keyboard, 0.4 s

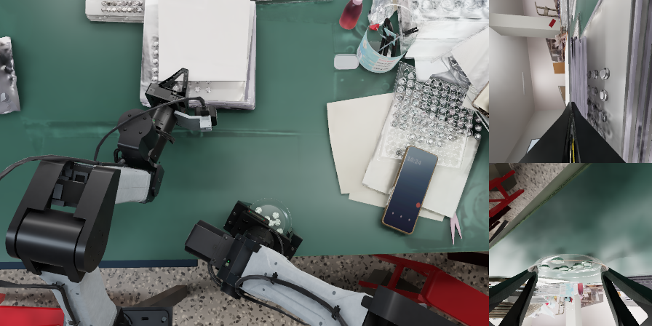R 49 778 60, 27 85 46, -86 -1 51, 92. L -124 716 349, 35 12 93, 0 99 -13, 1. Camera 797, 0 97 23, 100 0 0

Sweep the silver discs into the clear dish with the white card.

R> a1 x5 L> x1
